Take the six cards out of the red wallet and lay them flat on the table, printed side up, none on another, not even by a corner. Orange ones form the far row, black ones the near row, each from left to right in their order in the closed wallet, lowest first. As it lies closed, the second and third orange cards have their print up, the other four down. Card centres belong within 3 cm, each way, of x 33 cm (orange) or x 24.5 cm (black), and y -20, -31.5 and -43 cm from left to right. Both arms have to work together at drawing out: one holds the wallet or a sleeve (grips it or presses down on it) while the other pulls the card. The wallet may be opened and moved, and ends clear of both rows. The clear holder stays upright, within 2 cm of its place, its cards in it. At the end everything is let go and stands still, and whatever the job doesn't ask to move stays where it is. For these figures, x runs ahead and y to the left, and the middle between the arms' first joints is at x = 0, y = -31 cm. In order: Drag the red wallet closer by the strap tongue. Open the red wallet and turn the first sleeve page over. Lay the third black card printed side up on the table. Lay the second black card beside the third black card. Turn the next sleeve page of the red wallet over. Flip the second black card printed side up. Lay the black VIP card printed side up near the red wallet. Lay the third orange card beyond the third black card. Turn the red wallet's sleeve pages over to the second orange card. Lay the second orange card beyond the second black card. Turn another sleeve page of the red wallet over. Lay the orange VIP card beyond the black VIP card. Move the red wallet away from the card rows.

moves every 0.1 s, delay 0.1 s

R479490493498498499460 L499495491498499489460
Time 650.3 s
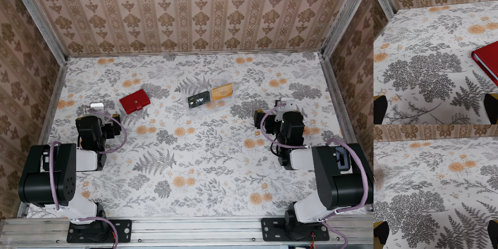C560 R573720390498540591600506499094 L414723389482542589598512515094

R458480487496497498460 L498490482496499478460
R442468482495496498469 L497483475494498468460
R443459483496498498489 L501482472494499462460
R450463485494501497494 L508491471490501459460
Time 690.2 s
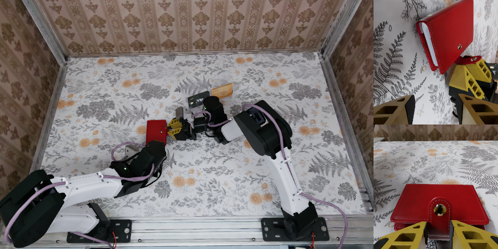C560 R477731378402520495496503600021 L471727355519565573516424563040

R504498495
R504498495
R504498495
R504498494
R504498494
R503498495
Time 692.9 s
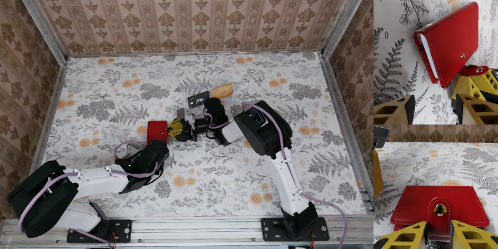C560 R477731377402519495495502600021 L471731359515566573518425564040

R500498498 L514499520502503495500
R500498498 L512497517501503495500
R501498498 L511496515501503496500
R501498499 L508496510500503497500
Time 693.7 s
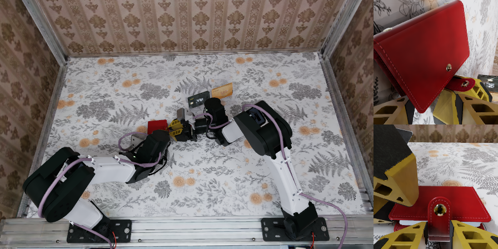C560 R477731377402519496496501600021 L473730368517564575516423562040

R501498498 L484480507499503498500
R501498498 L476481508
R501498497 L472482507
R500498496 L466487504
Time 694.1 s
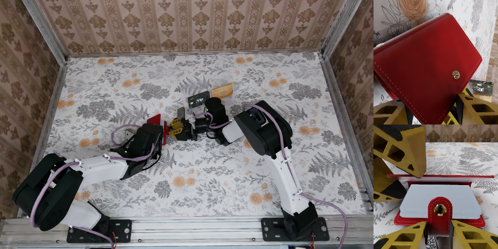C560 R478731378402519498498502600021 L469725371519564575514423562041

R500497493501496501500 L460493501
R500497491502494501500 L456504498499501504500
R500497490502494501500 L452515494498500506500
R500498494503496501504 L463526489496502505500
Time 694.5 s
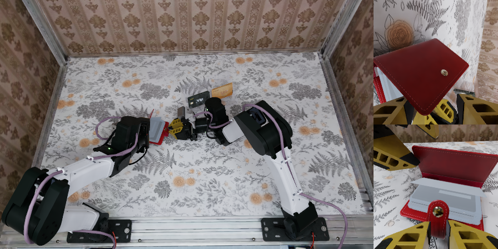C560 R478731378402519497498504600016 L457720375518562577511421561042

R500499497503498500500 L477527488497506501500
R500499498503499500500 L487528488498507499500
L492532487496507499500
L500529486495508499500
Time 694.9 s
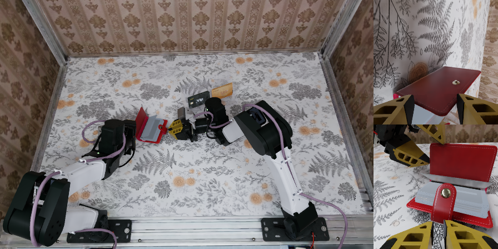C560 R478731377402518495496504600011 L445724376513560579512420559042

L505511482493508498500
L507495477491508498500
L507495476491508498500
L506498482493506498500
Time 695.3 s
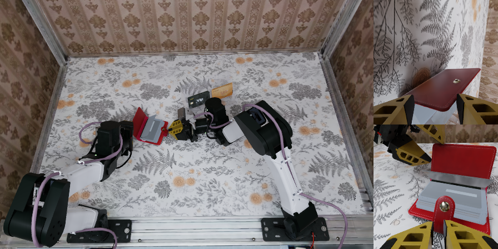C560 R478731377402518495495503600011 L444724374514560579513420559042

L507505488494505498500
L507508490494505498500
L507505493496505498500
L507503494496504498500
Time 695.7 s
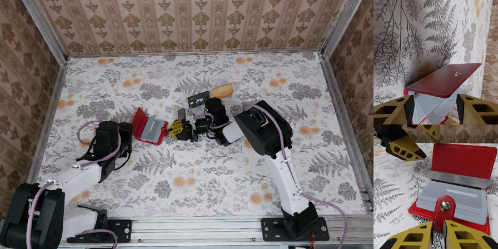C560 R478731377402518495495501600011 L444723372515562577515422561042

L508502494497504497500
L507502494497504497500
L506501495498504497500
L507501495498504497500
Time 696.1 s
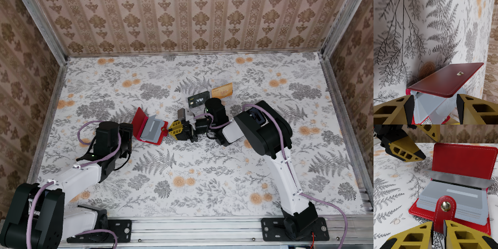C560 R478731377402518495495501600011 L444724372515563576515422561042

L507501495498504497500
L507501495498504497500
L507501495498504497500
L507501495498504497500
L507501495498504497500
L507501495498504497500
L507501495498504497500
L508501495498504497500
L506501496498503498500
L504500497498502498500
L503500498
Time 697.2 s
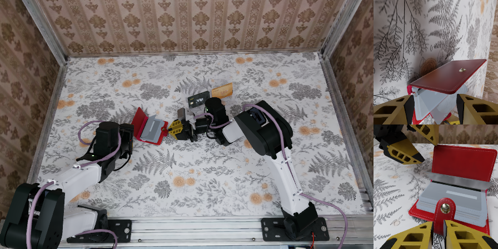C560 R478730377402518495495501600011 L445724371518564575515423562042

L503499498
L503498499
L502498499
R500501500500500500535 L502498491500501499460
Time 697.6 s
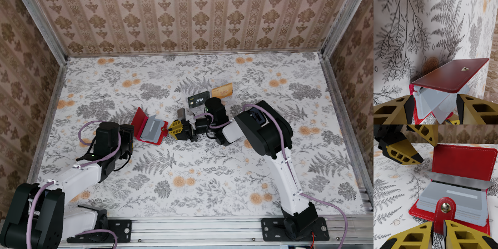C560 R478730377402518495495501600011 L445725371518565574515424563042

R500500500500500500535 L502499483500501499460
R500501501499505494520 L505501475500501499481
R499502501499510488500 L508509468
R499502502499515483500 L516517466496499500500
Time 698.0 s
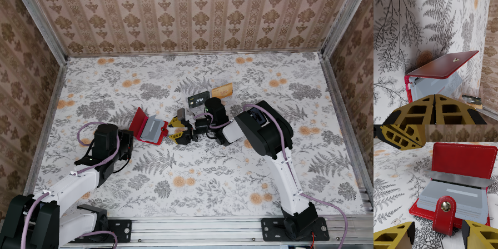C560 R478731376402521496497503600045 L447721368521561576516421559000

R499503505501517479500 L519518468495497501500
R500510507500519477500 L521517470496495501500
R502518508498519476500 L517515473497492501500
R500523509497517478500 L504513482497490501500
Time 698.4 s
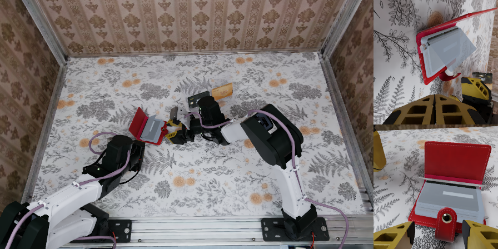C560 R476728376408537510511502599045 L458723358527562573521422559000

R497523510497515480500 L492511491498489501500
R493516513499511485500 L485510497498489501500
R490508516501509491500 L486510497498492502500
R490506516502506495500 L488510496498493502500
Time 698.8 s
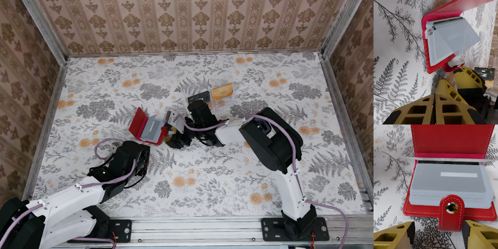C560 R474733375418554518523503597045 L460724356525562574518422560000

R491508514501504497500 L488510495498494502500
R492509511500503498500 L489510495498495502500
R493511509 L490510495498495502500
R495514507 L490510495498495501500
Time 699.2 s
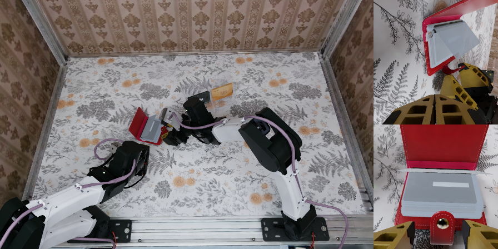C560 R473732377419555522526500597045 L460724356523562575518422560000

R496515507 L490510495498495501500
R496514507 L490510495498495501500
R496514507 L490510495498496502500
R496514507 L490510495498496502500
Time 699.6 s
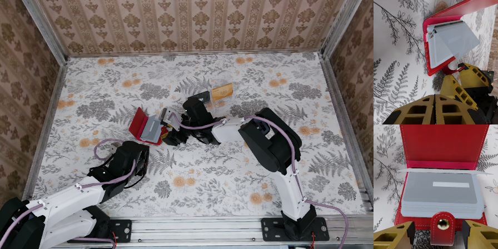C560 R472732377420556522526500597045 L460724356523562575517422560000

R496514507 L490510495498496502500
R496514507 L491510495498496502500
R497512506 L491510495498496502500
R498506504 L492508496498496501500
R498499503 L493506497499496501500
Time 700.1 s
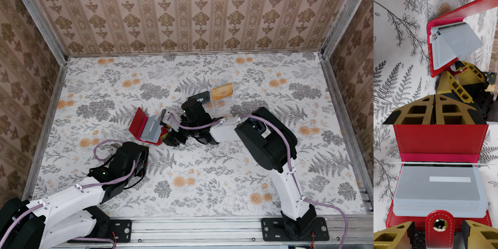C560 R472736378421557521527501596045 L459725356522563574517422561000

R498497503 L493506497499497501500
R498497502 L493506497499497501500
R498498502 L494506497499497501500
R499498502 L494506497499497501500
R499498502 L494505497499497501500
R499498502 L494505497499497501500
R499498502 L494505497499497501500
R499498502 L494506497499497501500
R499498501 L494505497499497501500
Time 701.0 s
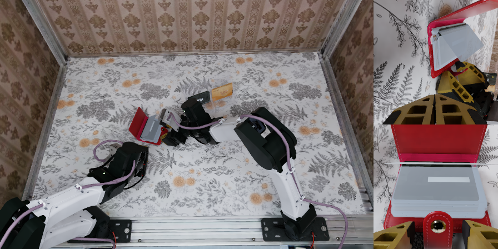C560 R472736379421557522527501596045 L459725356522563574517422561000

L495505497
L496504498
L496504498
L496504498
L497504498
L496504498
L497504498
L497504498
L497504498
L497504498
L497504498
L497504498
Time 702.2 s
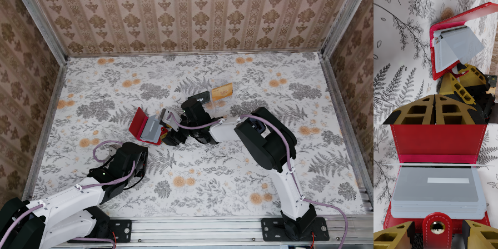C560 R472735379421557522527501596045 L458725356520563575517423561000

L498503498
L499501499
hold
hold
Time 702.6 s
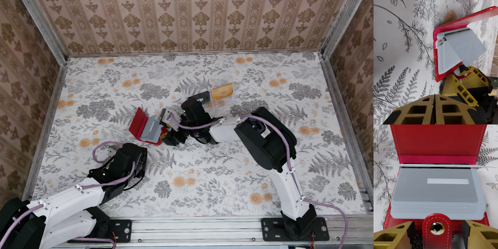C560 R472735379421557522527501596045 L457726355519564574517423562000

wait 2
R499501500500500500491
R498501501500500500491
R498501501500500500482
R498501500500500500482
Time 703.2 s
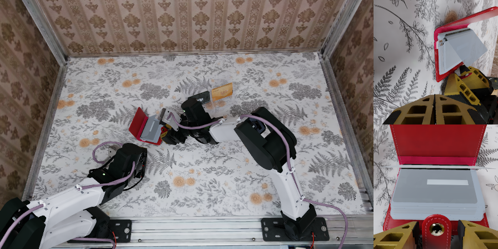C560 R471735379420556522527501596035 L457726355519564574517423562000

R498501500500500500482
R498500501500500500484
R499500501500500500486
R499501501500500500491
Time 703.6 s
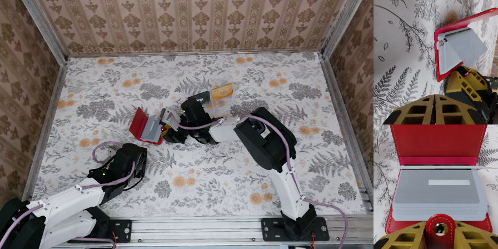C560 R471735379420556522527501596021 L457726355519564574517423562000

R499501501500500500491
R499501501500500500491
hold
hold
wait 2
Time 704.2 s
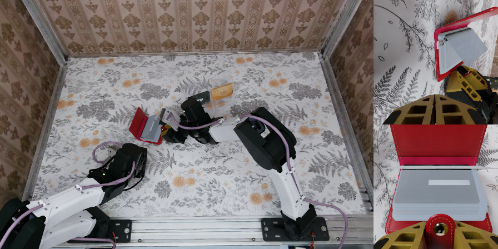C560 R471735379420556522527500596021 L457726355519564574517423562000

hold
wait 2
R502501498500494499490
R505501496500488499490 L501500500
R507501494500482499490 L510502501
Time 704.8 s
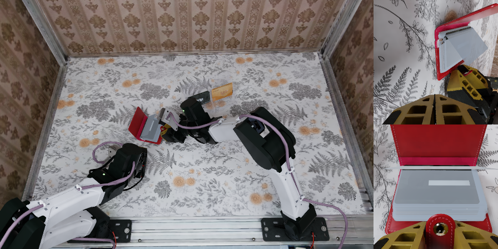C560 R470735379420556522526500597021 L457726355519564574517423562000

R511502489499477499490 L519504503
R514504487498475498490 L527505506
R515506483498474497490 L531498513502498497500
R512507482497479497490 L533490519505496494500
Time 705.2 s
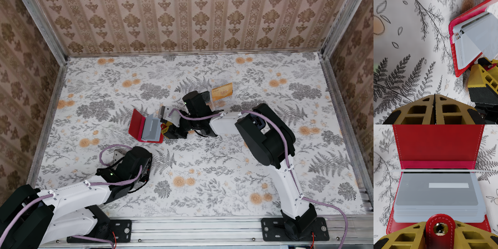C560 R471734381417555510510497599021 L462732352518569570522428566000

R510506480496485498490 L533487523507496493500
R509507481495489498490 L523490529506496494500
R508506483495492498490 L514492534505497495500
R507505486495494498490 L508492538505498495500
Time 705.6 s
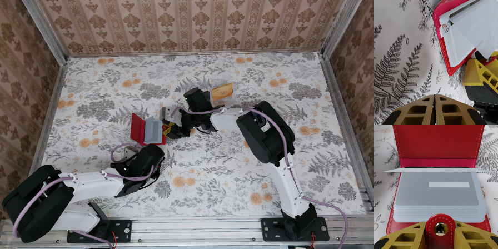C560 R472734379417555501499497600021 L469732356517568571520427565000

R507504488496495499490 L507492539505499495500
R506503489496495499490 L506487530504503496500
R506503489496495499490 L504481522503505496500
R506503489496495499490 L497477515503505497500
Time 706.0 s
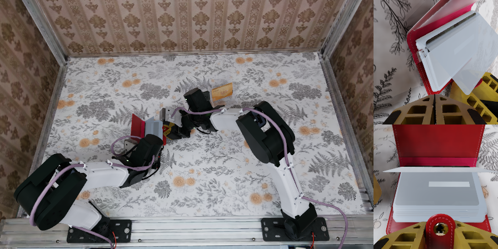C560 R473734379417556501499497600021 L467732365514567573515426565000

R506503489496495499490 L491474511503505497500
R506503489495495499490 L484478508502505498500
R504503487496495499490 L479483508502505499500
R503503487496495499490 L477492505501506500500
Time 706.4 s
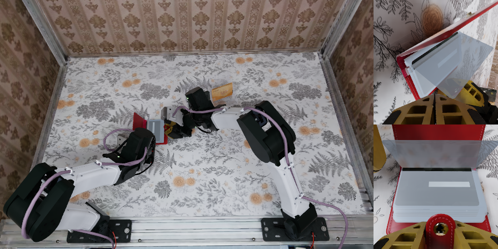C560 R474734380417556501500497600020 L462726368515565574513424564000

R502503485496495499490 L476500502501506500500
R501503485496495499490 L478508498500507500500
R501503486496495499490 L481514496500508500500
R501503486496496499490 L486515499501508499500
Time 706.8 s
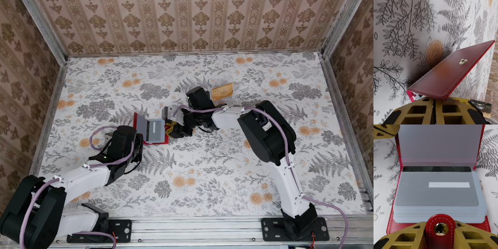C560 R474734380417556501499497600020 L451727368513566574512425565000

R501503486496496499490 L489512502504508498500
R501503487496496499490 L495511505505508497500
R501503487496496499490 L499513505505508498500
R501503487496496499490 L504509506505508498500
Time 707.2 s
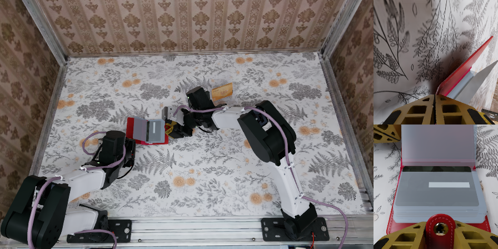C560 R474734380417556500499497600020 L444734366513568572513427567000

R501503487496496499490 L506503507506507498500
R501503487496496499490 L506489507506506497500
R501503487496496499490 L505479505506505497500
R501503488497496499490 L505479505505505498500
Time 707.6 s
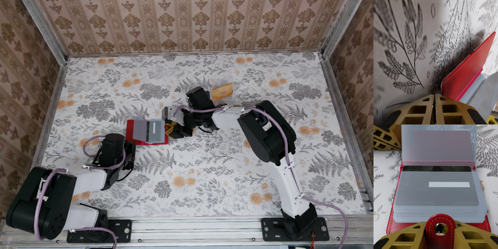C560 R474735380417556500498498600020 L444737365515568572514427567000

R501502489497496499490 L504477504505504498500
R500501489497497500490 L503480504503504499500
R500501490498497500490 L503479505503504499500
R500501492 L503479506503504499500
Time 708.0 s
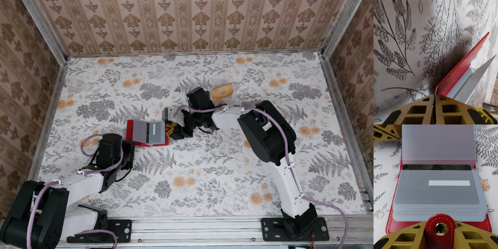C560 R475735378417556497496500600020 L445732365517566573514425565000

R501501496 L502483504502503500500
R501501496 L502484503501503500500
R501501497 L502484503501503500500
R501501497 L503484503502504500500
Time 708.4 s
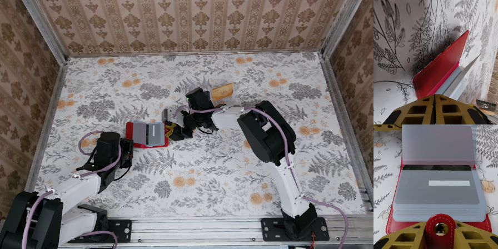C560 R474735377417556496495500600020 L444729364517565574514424564000

R501501498 L503488504501504500500
R501501498 L503490504501504500500
R501501498 L503491506502503500500
R501501498 L503491506502503500500
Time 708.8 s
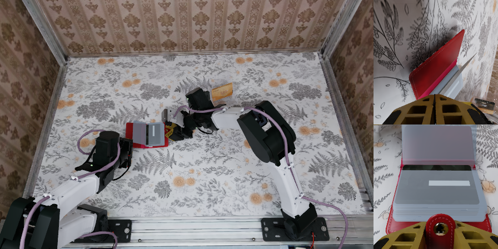C560 R474735377417556496495500600020 L444727364517566573514425565000

R501501498 L504490507503503499500
R501501498 L504490506503504499500
R501501498 L504490507503504499500
R501501498 L504490507503503499500
R501501498 L504490507503503499500
R501501498 L503490507503503499500
R501501498 L504490507503503499500
R501501498 L504490507503504499500
R501501498 L504490507503503499500
R501501498 L494480501501514507540
R501501498 L483469496500523514540
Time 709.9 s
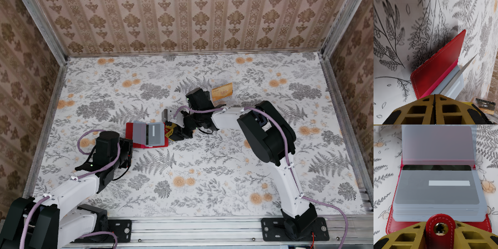C560 R474735377417556496495500600020 L444727363517567573515425565007

R501501498 L485466497502533518540
L496474495502542520540
L510491494500547521534
L514496496501549521516
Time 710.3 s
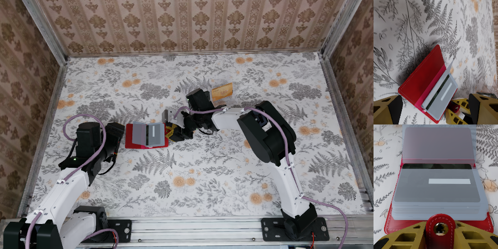C560 R475735377417556496495500600020 L436717365520568571540428557072

L516493500504549519500
L515489504507548518500
L514487505508548517500
L514487506508548517500
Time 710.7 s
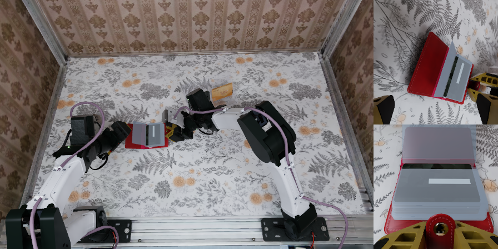C560 R475735377417556496495500600020 L438717365532573560573441534080

L513489505508547517500
L512491505508547516500
L512493504510546513500
L511495505512546510500
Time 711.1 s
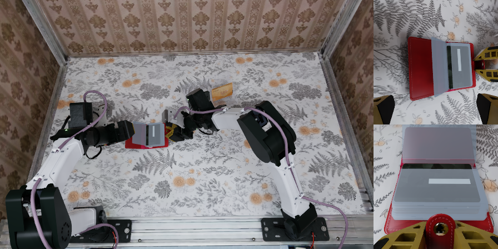C560 R475735377417556496495500600020 L440714368539578549590456497080

L512496505516546505500
L514496507518546501500
R500498501 L515496508520546498500
L517494510521546496500
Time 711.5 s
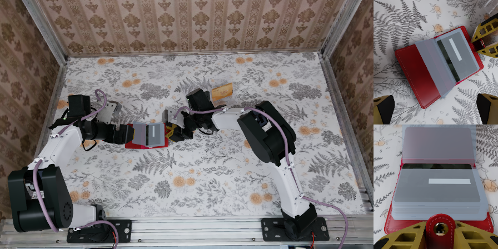C560 R475735377417556496495500600020 L441716370549578540585468458080

R500499501 L517494511522547494500
R500499502 L517494510522546494500
R500499502 L517495509522546493500
R500499502 L517496506521546492500
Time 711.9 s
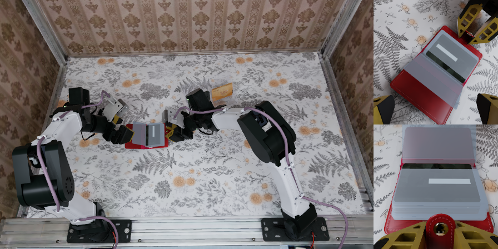C560 R475735377417556496495500600020 L443717375562573529560480423080

R500499502 L518501504519541489500
R500498502 L519505500516536485500
R500498502 L521510496513530481500
R500498502 L523512497511527478500
